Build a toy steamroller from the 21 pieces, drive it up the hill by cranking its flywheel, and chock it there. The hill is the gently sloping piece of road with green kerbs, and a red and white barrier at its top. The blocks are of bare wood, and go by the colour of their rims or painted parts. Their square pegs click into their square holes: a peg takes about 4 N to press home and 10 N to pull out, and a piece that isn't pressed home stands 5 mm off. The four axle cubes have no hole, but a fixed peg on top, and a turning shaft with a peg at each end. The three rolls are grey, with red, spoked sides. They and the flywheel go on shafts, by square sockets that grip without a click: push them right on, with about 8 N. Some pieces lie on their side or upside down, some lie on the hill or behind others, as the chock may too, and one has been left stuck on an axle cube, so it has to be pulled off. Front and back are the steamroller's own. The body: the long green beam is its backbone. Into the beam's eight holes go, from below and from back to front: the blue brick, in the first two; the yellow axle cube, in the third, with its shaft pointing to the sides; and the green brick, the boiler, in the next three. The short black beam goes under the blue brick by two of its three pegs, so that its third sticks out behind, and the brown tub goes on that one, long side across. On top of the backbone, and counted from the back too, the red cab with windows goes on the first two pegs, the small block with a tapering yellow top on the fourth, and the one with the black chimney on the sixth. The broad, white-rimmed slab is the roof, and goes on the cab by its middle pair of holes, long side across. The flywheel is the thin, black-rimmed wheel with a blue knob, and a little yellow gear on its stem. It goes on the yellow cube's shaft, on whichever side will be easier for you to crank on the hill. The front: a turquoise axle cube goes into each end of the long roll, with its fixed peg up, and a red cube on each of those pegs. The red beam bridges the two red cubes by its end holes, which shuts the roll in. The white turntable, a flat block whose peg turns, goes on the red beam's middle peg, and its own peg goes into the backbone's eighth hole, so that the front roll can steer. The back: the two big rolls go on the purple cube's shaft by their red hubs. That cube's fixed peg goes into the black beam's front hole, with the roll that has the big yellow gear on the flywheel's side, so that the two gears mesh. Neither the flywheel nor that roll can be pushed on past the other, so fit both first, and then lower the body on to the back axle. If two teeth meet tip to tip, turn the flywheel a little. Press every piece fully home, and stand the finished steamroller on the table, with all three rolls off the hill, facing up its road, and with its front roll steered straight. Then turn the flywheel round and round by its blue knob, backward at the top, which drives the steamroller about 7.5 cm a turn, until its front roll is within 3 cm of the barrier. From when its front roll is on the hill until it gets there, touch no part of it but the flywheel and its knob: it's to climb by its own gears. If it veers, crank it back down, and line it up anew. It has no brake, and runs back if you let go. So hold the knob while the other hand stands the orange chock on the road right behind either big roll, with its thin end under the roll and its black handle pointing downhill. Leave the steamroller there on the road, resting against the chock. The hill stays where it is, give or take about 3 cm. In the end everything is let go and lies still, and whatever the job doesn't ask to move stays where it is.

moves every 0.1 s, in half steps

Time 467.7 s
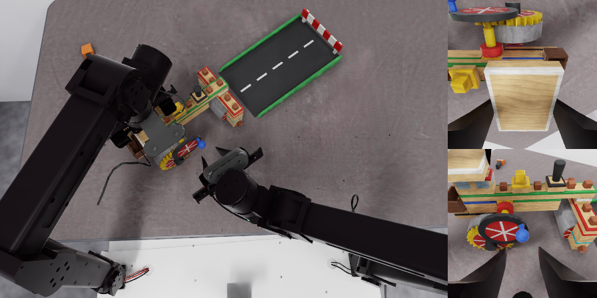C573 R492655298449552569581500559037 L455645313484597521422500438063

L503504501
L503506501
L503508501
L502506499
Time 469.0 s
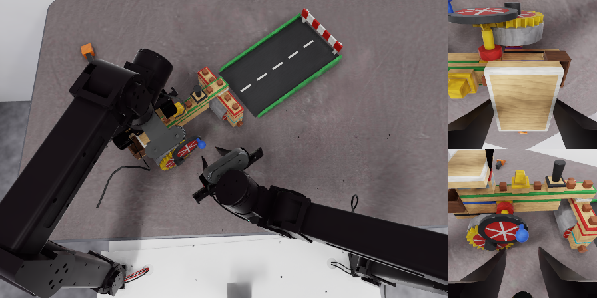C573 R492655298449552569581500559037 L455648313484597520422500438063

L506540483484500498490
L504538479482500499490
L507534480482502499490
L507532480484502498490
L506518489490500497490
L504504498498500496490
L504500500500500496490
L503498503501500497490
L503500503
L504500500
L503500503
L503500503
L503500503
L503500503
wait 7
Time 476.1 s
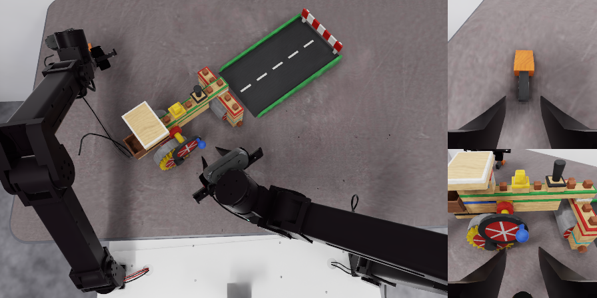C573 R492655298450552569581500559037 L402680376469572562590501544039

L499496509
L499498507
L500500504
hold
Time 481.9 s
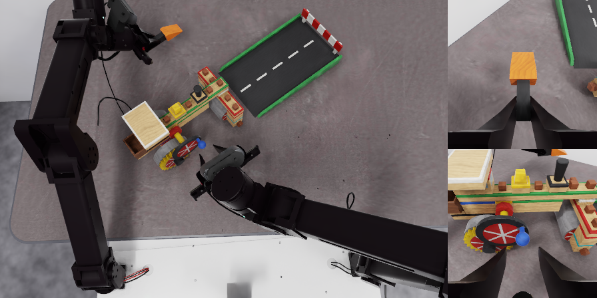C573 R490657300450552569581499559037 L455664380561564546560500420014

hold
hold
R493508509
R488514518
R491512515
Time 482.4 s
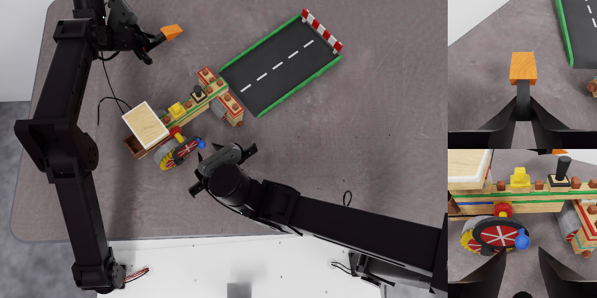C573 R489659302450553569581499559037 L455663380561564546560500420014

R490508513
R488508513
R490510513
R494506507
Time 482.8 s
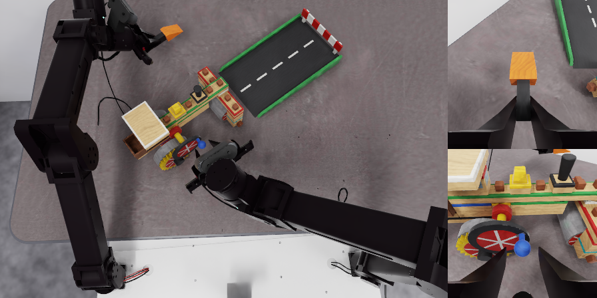C573 R487660304450552569581499559037 L455663380561564546560500420014

R494504507
R493506509
R494508511
R494508511
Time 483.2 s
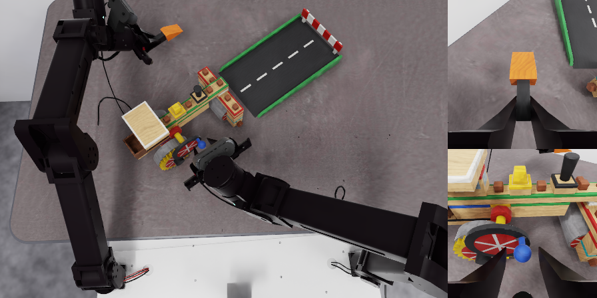C573 R486661306450552569581499559037 L455663380561564546560500420014

R494504507
hold
R500500500500498500464
R499502498500498500464
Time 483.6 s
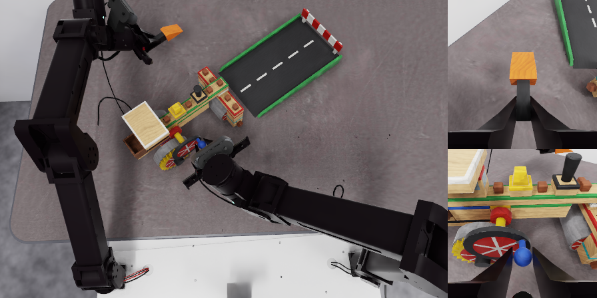C573 R486662307450552569581500559021 L455663380561564546560500420014

R500502500500500500478
R500500500500500500482
R499500498500500500482
R500500500500500500482
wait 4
R497488499
R495478498
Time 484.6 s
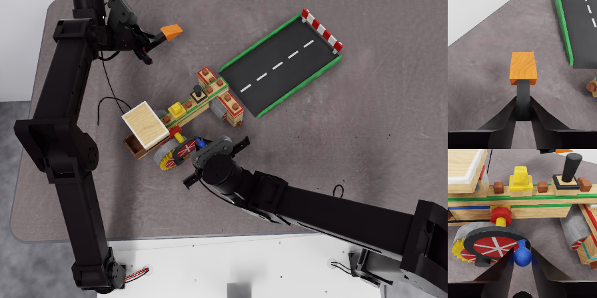C573 R485661307450553569581499559019 L455663380561564546560500420014

R490468491
R487460488
R482472488
R479484485
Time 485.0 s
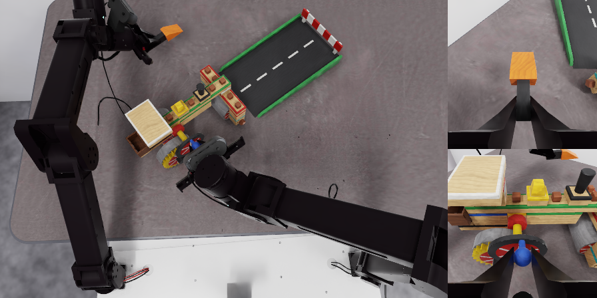C573 R482657304449553568580499560019 L455663380561564546560500420014

R480500487
R480510487
R484522492
R490530496
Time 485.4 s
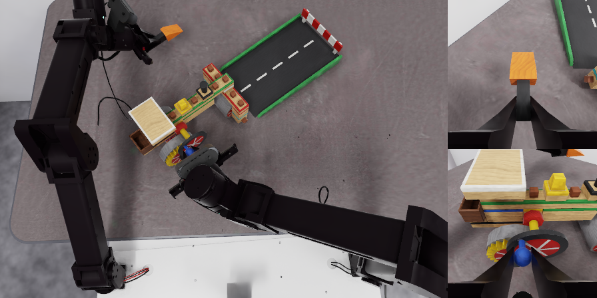C573 R479660301450553569580498560019 L455663380561564546560500420014

R496538500
R502542506
R515546516
R524544523
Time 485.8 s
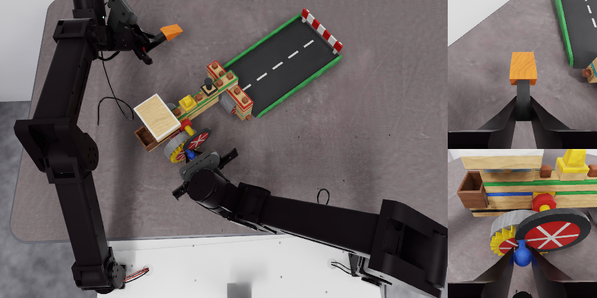C573 R480669302450552569581499559019 L455663380561564546560500420014

R533538528
R539532532
R546520538
R548512539
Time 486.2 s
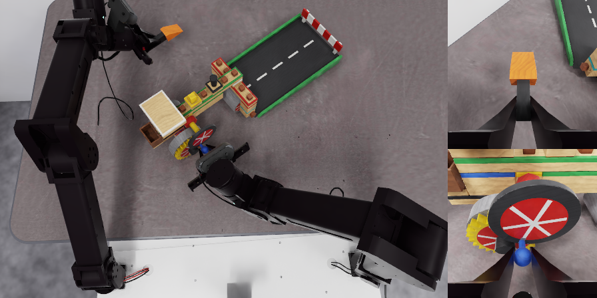C573 R488675308450553569581499559019 L455663380561564546560500420014

R548494539
R546482538
R542470535
R538462530
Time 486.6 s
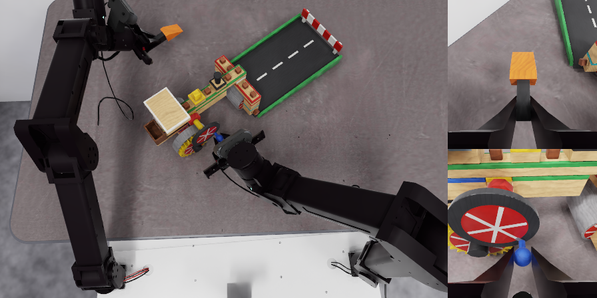C573 R497672315450553569581500559019 L455663380561564546560500420014

R529454525
R524450521
R513448510
R507446506
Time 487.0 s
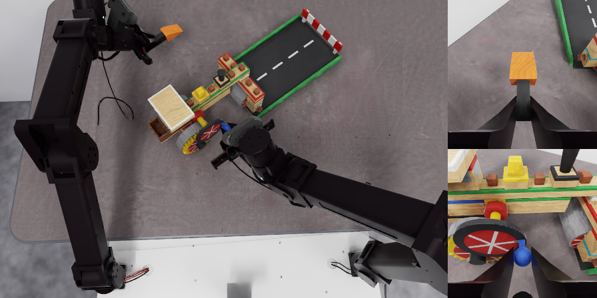C573 R500663318450553569581500559019 L455663380561564546560500420014

R497452497
R491458493
R484466487
R481472484
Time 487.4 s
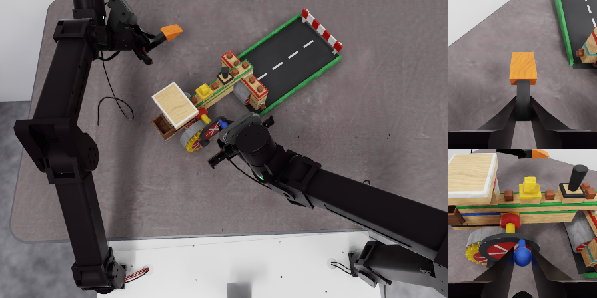C573 R498657317450553568580499560019 L455663380561564546560500420014

R478486483
R475496482
R479508485
R480518487
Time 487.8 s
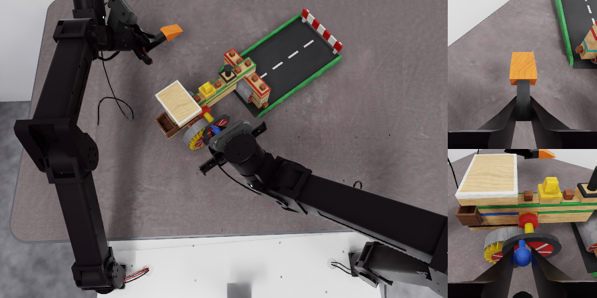C573 R494658313451553569581498559019 L455663380561564546560500420014

R486526493
R492526497
R496520500
R496514500
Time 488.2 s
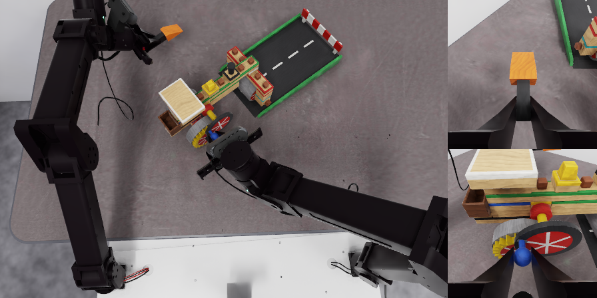C573 R493663312450553569581499559019 L455663380561564546560500420014

R499510503
R502510504
R502512504
R502514506
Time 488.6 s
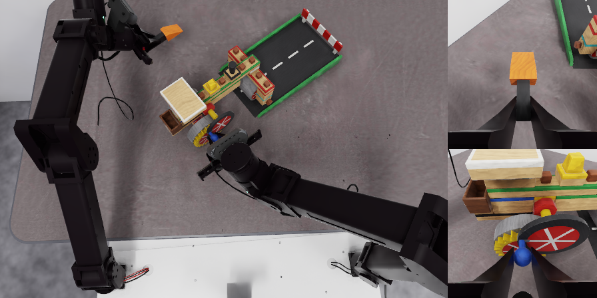C573 R493666312450552569581499559019 L455663380561564546560500420014

R502510506
R502504504
hold
hold
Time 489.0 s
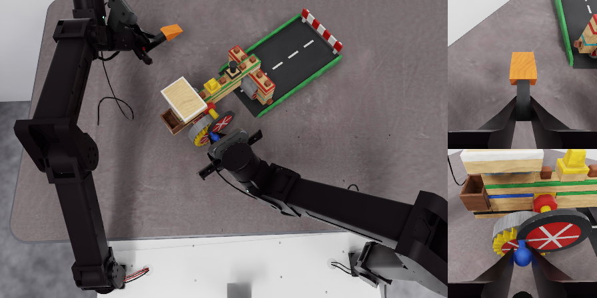C573 R493667313450553569581499559019 L455663380561564546560500420014

hold
R502506506
R506514509
R518524517
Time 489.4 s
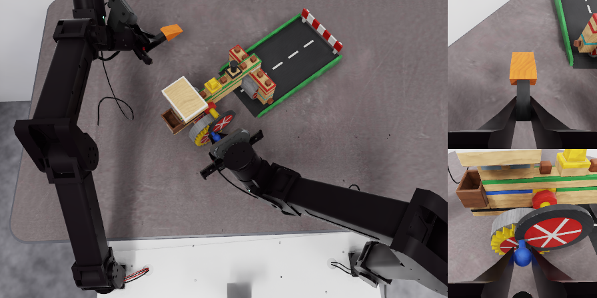C573 R495669314450553569581500559019 L455663380561564546560500420014

R526530522
R536526531
R542522535
R547510537
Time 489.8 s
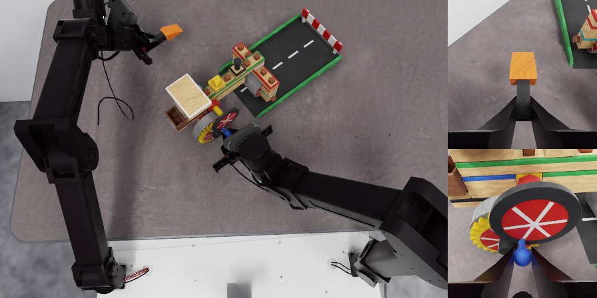C573 R502674319450553569581500559019 L455663380561564546560500420014

R548500539
R546484538
R545472536
R538460530
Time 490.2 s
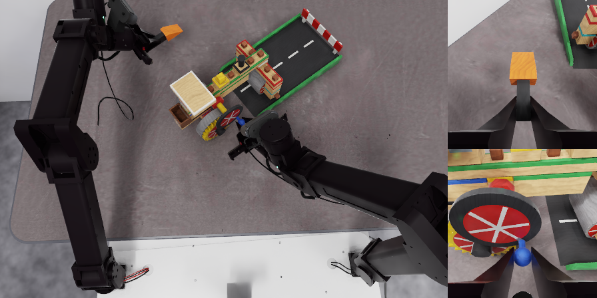C573 R511672326450553569581500559019 L455663380561564546560500420014

R532454526
R522450517
R515448511
R503448503
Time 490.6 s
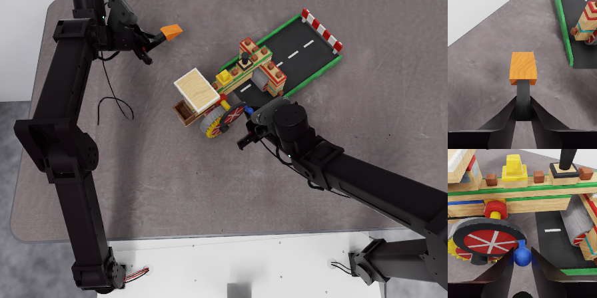C573 R515663330450553569581500559019 L455663380561564546560500420014

R497450497
R489458489
R483464485
R480476482
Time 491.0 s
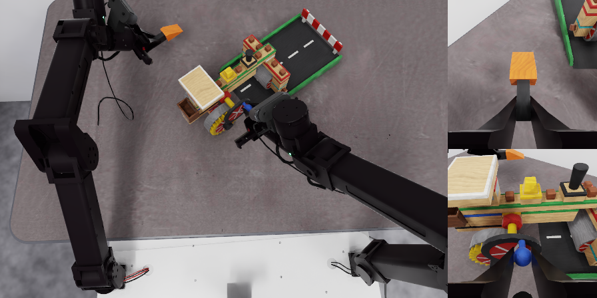C573 R513657328449553568580500560019 L455663380561564546560500420014

R477484481
R477498481
R477506481
R479520485
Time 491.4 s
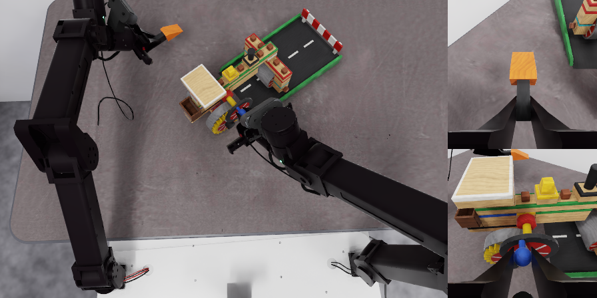C573 R509658325451553570581499558019 L455663380561564546560500420014

R482532488
R491540495
R498542501
R510544509
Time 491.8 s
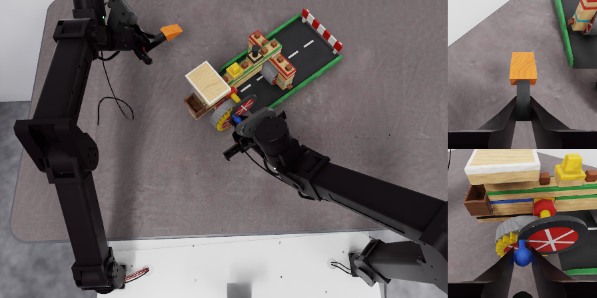C573 R508666324450553569581499559019 L455663380561564546560500420014

R520542518
R530536527
R535532529
R542520535
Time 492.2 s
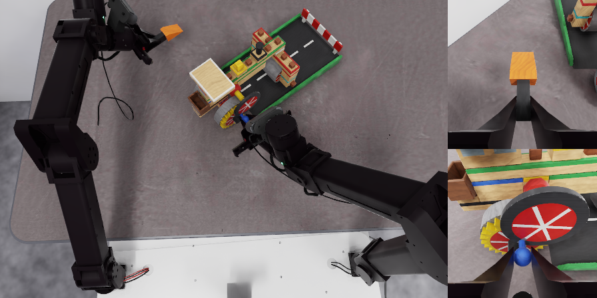C573 R514673329450553569581501559019 L455663380561564546560500420014

R544510538
R546496538
R546486538
R542474535
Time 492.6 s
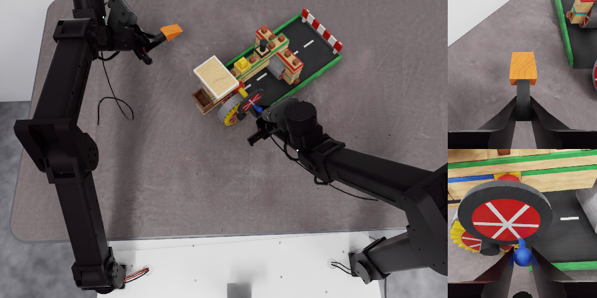C573 R523673336450553569581501558019 L455663380561564546560500420014

R539462532
R529452525
R523448519
R511446511
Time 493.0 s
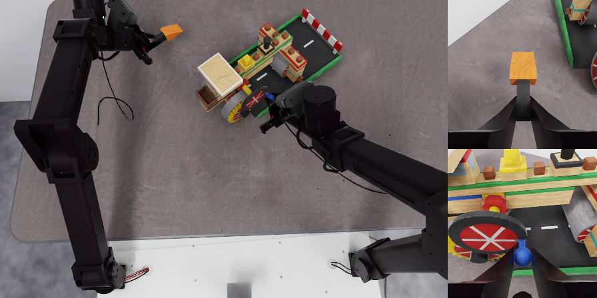C573 R529666341451553569581500558019 L455663380561564546560500420014

R504446505
R494450496
R488454492
R481464486
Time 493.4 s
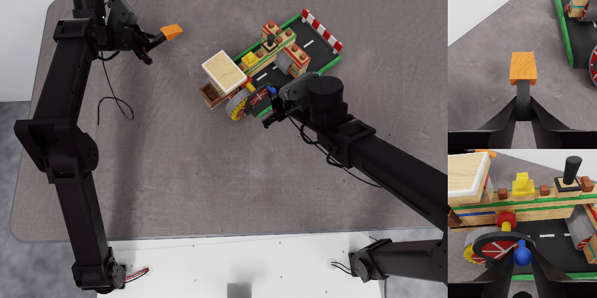C573 R529658340450553569581500559019 L455663380561564546560500420014

R478472483
R475486480
R475494480
R477506481
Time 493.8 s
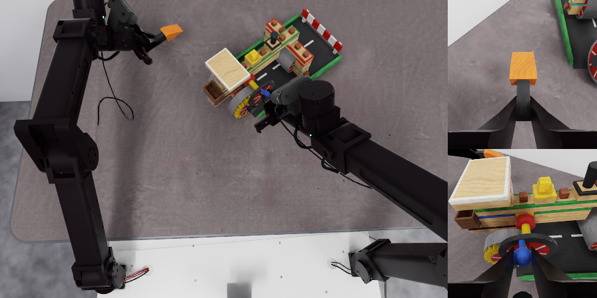C573 R524657337451553569581499558019 L455663380561564546560500420014

R478516483
R484528487
R487540490
R497546499
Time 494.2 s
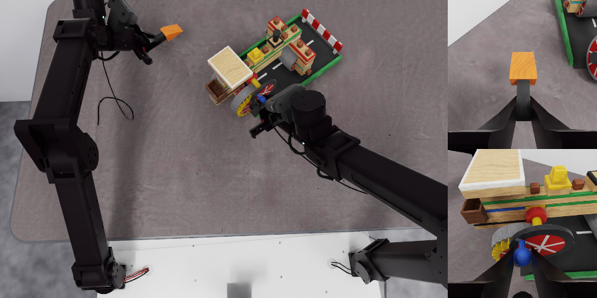C573 R522662336451552570582499558019 L455663380561564546560500420014

R503550503
R516544513
R526538522
R535530529
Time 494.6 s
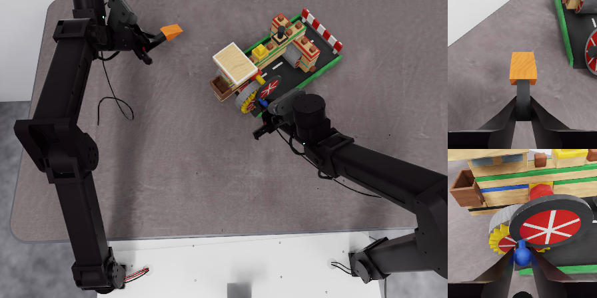C573 R526671338451553569582500558019 L455663380561564546560500420014

R541524533
R545510536
R541502533
R529496523
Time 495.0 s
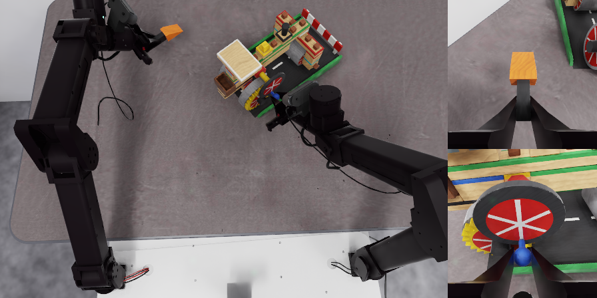C573 R534673345451552570582500558019 L455663380561564546560500420014

R520492518
R517490515
R517490515
R513490512
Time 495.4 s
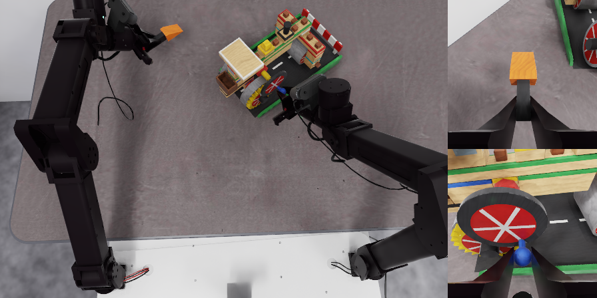C573 R538671348451552569582500558019 L455663380561564546560500420014

R510490509
R507492506
R507490508
R511486511
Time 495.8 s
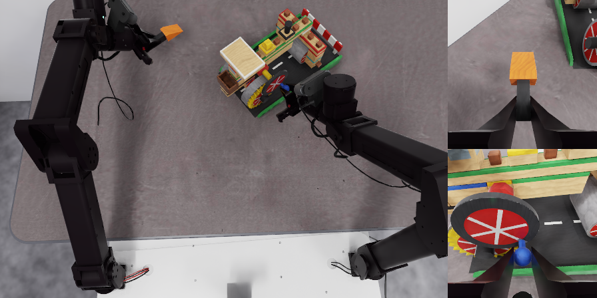C573 R540670350450553569581500558019 L455663380561564546560500420014

R507488508
R501492502
R497496499
R496496500
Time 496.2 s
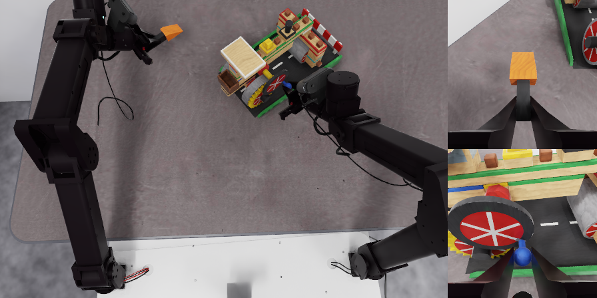C573 R541670350450553569581500558019 L455663380561564546560500420014

R496496500
R496496500
R497496499
R497496499
R497496499
R498496501
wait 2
R507488506
R513478512
R519462516
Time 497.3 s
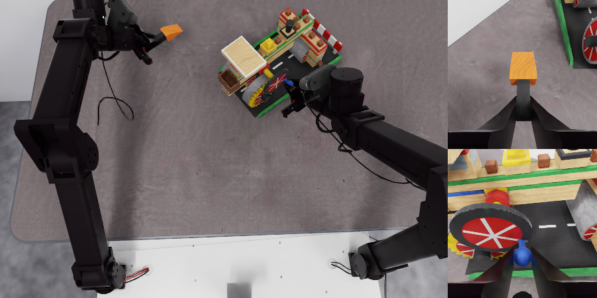C573 R542667351450553569581501559019 L455663380561564546560500420014

R519454516
R510452509
R502456499
R495464493
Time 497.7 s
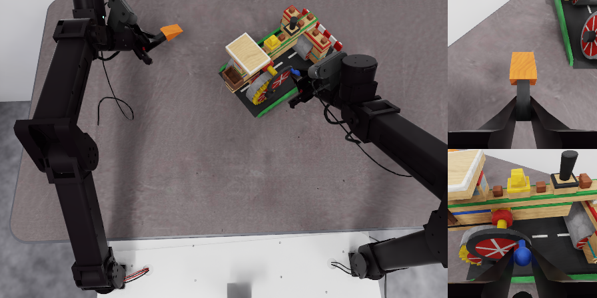C573 R544658353449552569581500559019 L455663380561564546560500420014

R489470489
R486480486
R483486485
R492492490
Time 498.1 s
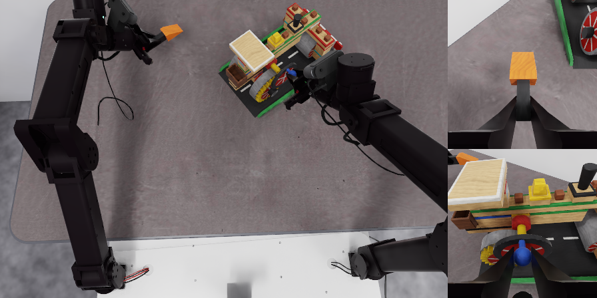C573 R540655350449553568580500560019 L455663380561564546560500420014

R493496492
R490498491
R488498492
R491498495
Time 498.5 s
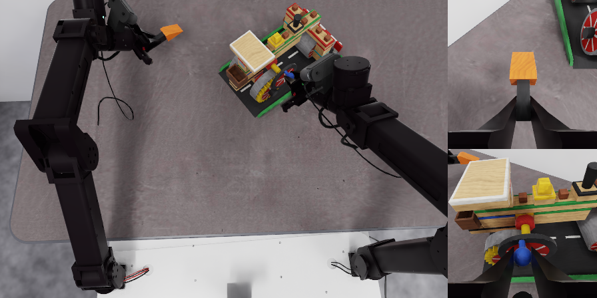C573 R539655349450553569581500559019 L455663380561564546560500420014

R494502496
R494508496
R494512496
R494512496
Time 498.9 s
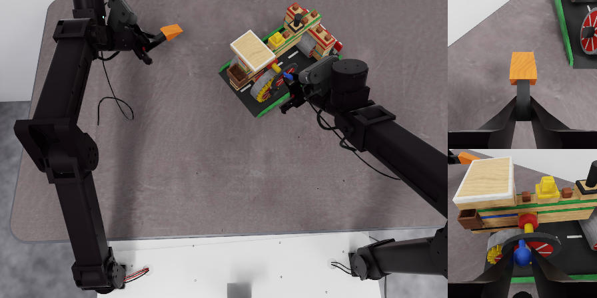C573 R539656348450552570581499558019 L455663380561564546560500420014

R497510497
R497508499
R497506499
R497506499
R497506499
R497506499
